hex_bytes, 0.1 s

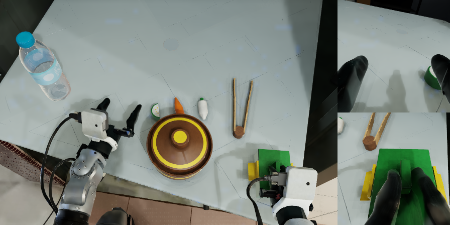R 226 618 162, 7 48 88, 100 1 -8, 10. L -111 622 318, 34 12 93, 93 -17 -32, 71. Camera 681, 0 90 44, 100 0 0

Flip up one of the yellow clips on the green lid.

806804801800800800FFF800800800800800800000
